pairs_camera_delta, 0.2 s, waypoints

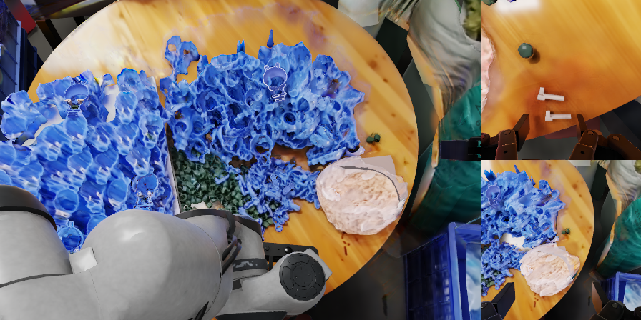R 366 -19 628, -3 -4 100, 100 -3 3, 88. L 83 322 887, -2 43 90, 100 9 -2, 58. Camera 965, 0 -44 -90

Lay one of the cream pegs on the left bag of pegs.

L: position x=+8 y=+6 z=+12 rotation rx=-0.9 ry=+0.3 rz=-0.6 grip=-1
